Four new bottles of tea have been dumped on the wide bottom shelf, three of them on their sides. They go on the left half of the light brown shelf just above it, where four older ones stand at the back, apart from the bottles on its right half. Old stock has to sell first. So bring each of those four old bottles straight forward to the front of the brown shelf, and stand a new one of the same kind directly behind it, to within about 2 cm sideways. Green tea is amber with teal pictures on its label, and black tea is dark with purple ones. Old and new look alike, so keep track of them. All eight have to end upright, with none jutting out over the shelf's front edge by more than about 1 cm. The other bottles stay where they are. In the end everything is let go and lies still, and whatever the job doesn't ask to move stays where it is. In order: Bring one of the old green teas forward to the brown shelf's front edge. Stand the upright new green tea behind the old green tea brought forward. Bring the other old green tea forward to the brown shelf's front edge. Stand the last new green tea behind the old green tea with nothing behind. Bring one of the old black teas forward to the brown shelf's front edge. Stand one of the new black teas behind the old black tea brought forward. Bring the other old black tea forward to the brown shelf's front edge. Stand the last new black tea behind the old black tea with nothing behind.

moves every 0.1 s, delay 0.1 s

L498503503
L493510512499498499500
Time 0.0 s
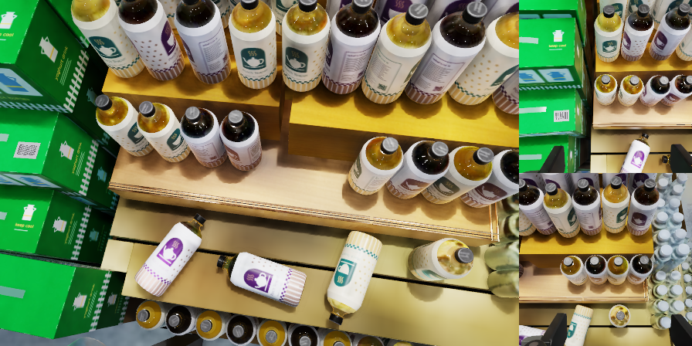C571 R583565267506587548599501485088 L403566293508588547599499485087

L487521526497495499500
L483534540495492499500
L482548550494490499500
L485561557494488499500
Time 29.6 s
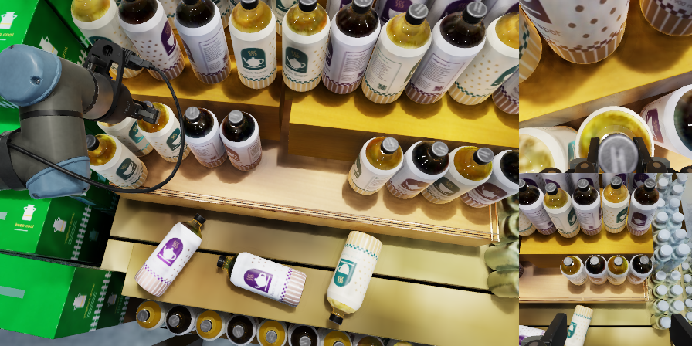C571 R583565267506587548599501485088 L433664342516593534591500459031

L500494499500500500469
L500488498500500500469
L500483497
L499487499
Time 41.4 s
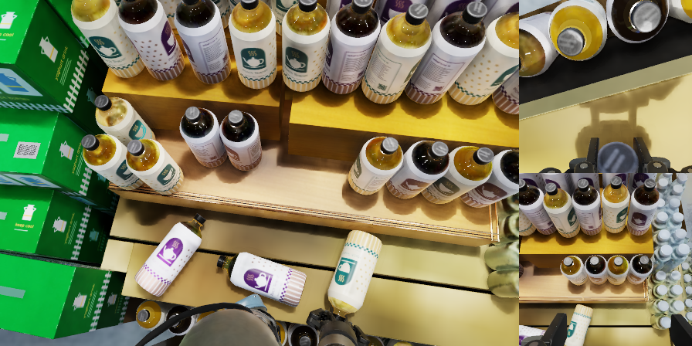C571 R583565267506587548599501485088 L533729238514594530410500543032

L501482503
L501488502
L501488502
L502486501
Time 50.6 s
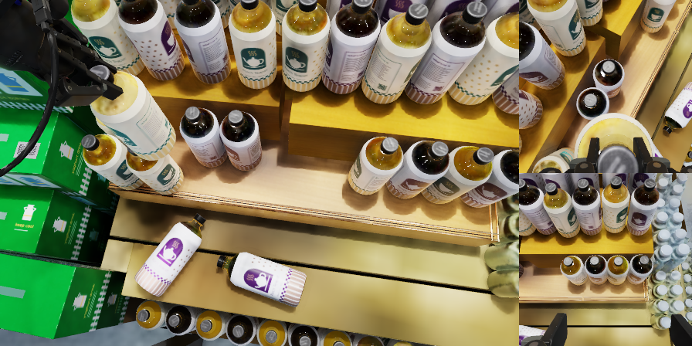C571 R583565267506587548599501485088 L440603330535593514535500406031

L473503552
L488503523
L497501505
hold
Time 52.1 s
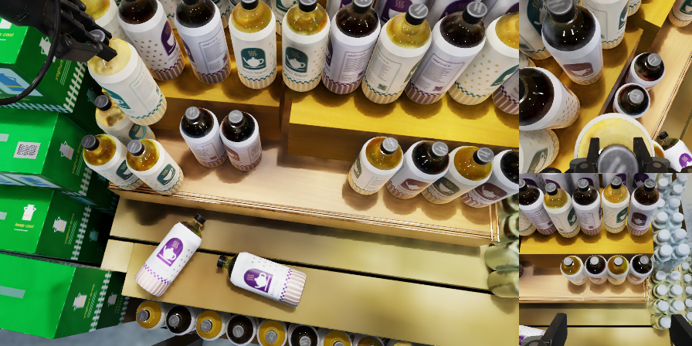C571 R583565267506587548599501485088 L435613343536592514535500406031

L500518499
L500517500
L500518500
L500517500
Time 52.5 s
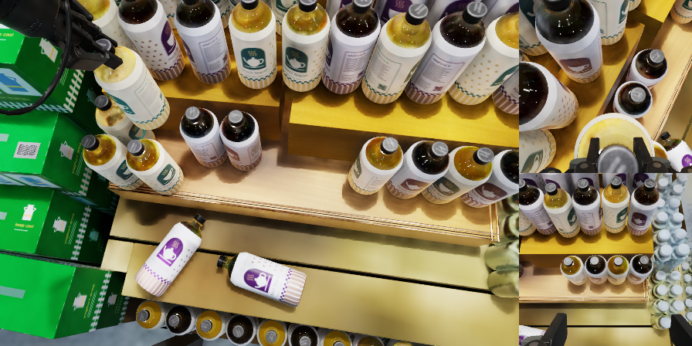C571 R583565267506587548599501485088 L435619343536592513535500406031

L500516500
L500515500
L500516500
L500517499
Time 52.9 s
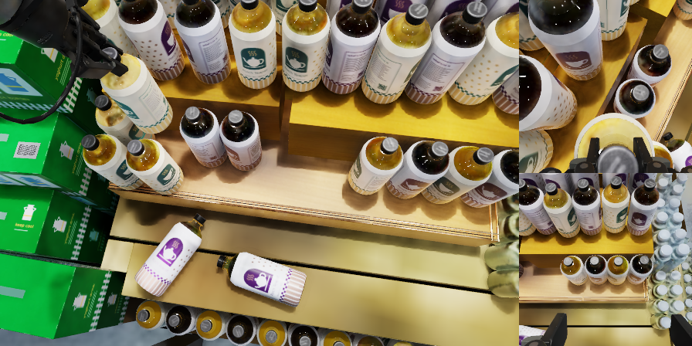C571 R583565267506587548599501485088 L435624343536592513535500406031

L500518500
L500518500
L500518500
L500515499
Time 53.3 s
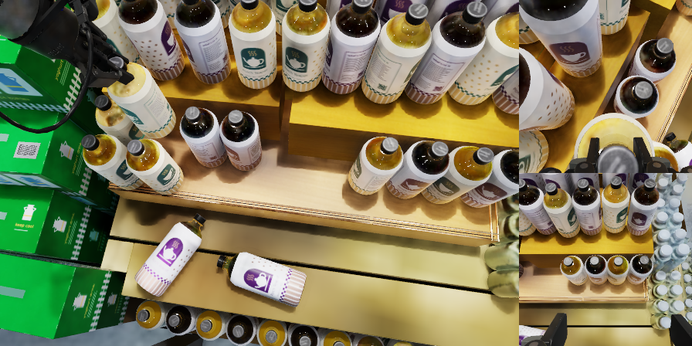C571 R583565267506587548599501485088 L435630343536592513535500406031

L500515499
L500516500
L500518500
L500517500
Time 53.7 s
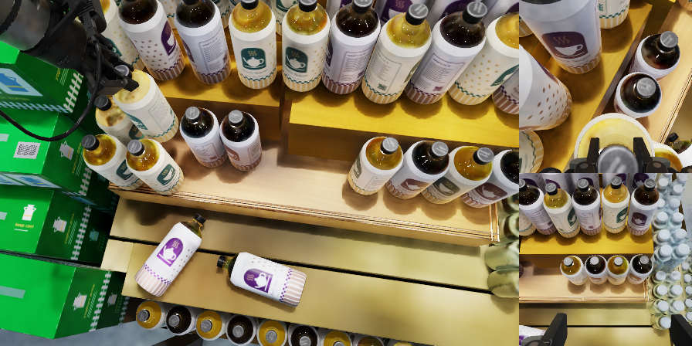C571 R583565267506587548599501485088 L435636343536592513535500406031

L500517499
L500517500
L500516500
L500515500
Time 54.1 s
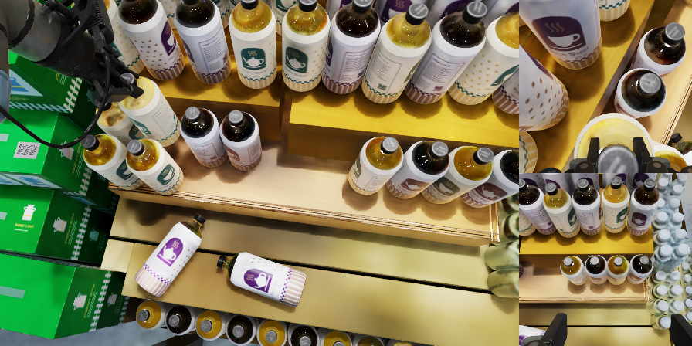C571 R583565267506587548599501485088 L435642343536592513535500406031

L500516499
L500517499
L500518499
L500518500
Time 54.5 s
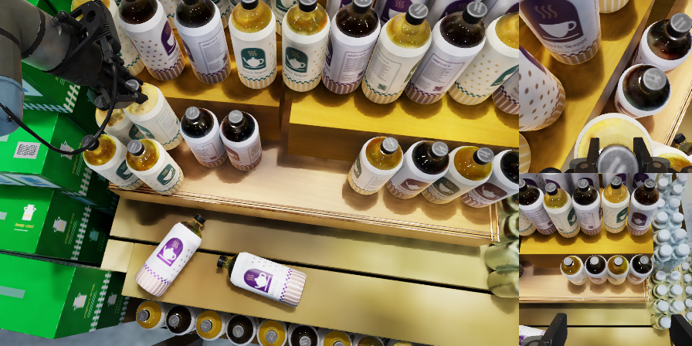C571 R583565267506587548599501485088 L435647343536592513535500406031

L500518500
L500515500
L500515499
L500516499
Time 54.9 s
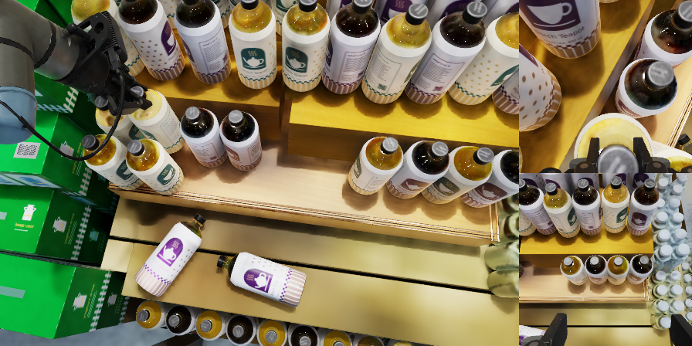C571 R583565267506587548599501485088 L435653343536592514535500406031

L500518499
L500517500
L500517500
L500517499
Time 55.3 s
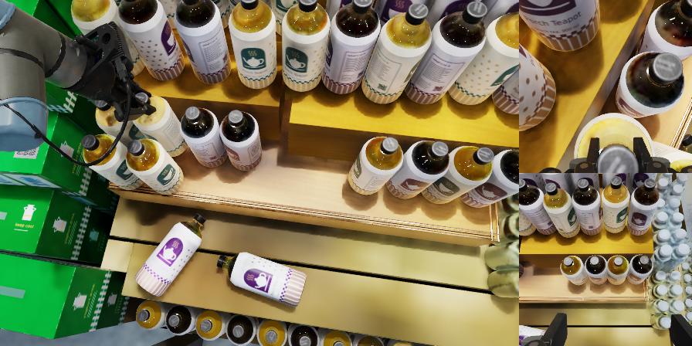C571 R583565267506587548599501485088 L435659343536592514535500406031

L500516499
L500511499
L500508500
L500505499
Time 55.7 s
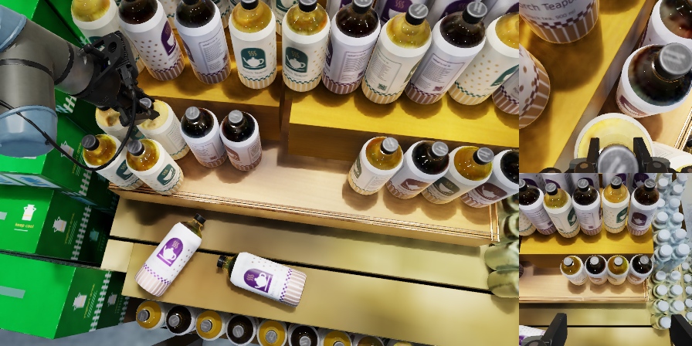C571 R583565267506587548599501485088 L435663343536592513535500406031

L500504499
L500501499500500500527
L499500499500500500527
L497494499500500500527
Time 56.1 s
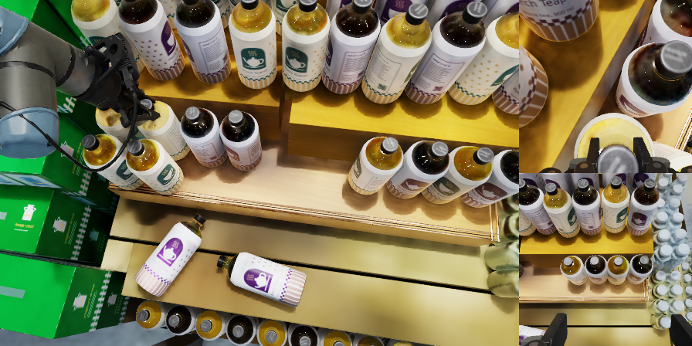C571 R583565267506587548599501485088 L435663343536592514535500406038

L495489497500500500520
L494485497500500500508
L494485497
L494485497
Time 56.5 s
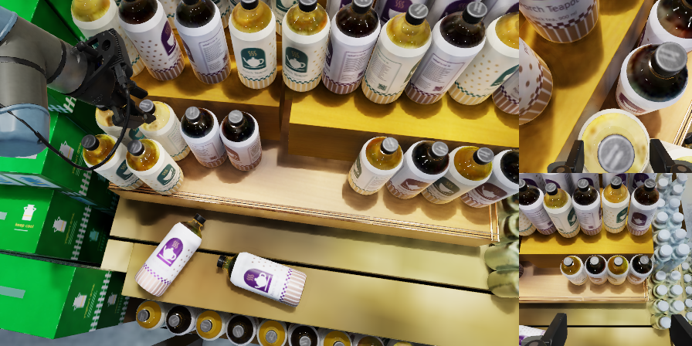C571 R583565267506587548599501485088 L433659342536592514535500406058

L494484497
L494484498
L494485498
L496491499
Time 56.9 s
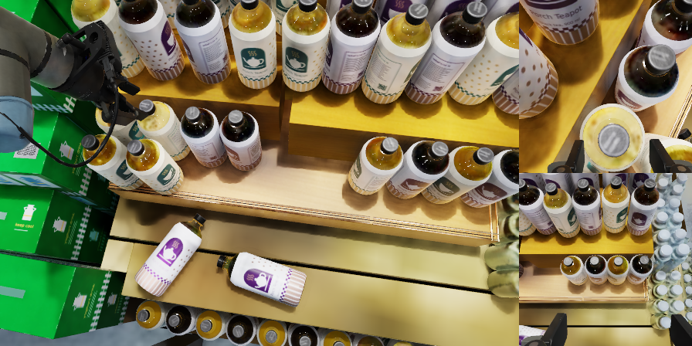C571 R583565267506587548599501485088 L431653341536592514535500406058

L498496499
hold
hold
L513501499
L546501498
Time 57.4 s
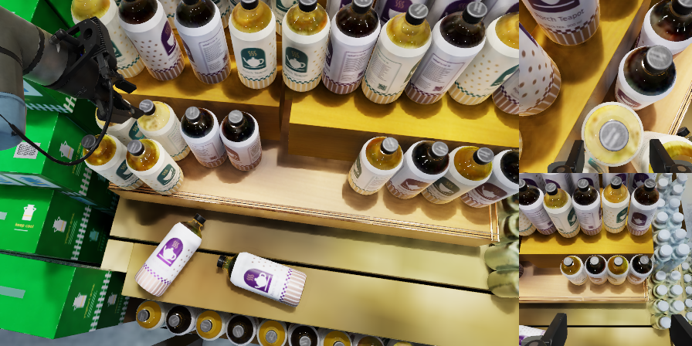C571 R583565267506587548599501485088 L431652341536592514535500406058

L587501493499500501500
L612502484
L609501478
L578502480
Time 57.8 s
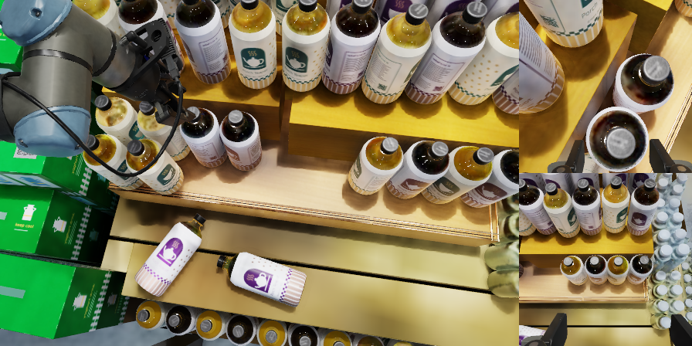C571 R583565267506587548599501485088 L466652336535593513535500406058

L537501489
L509501497
hold
hold
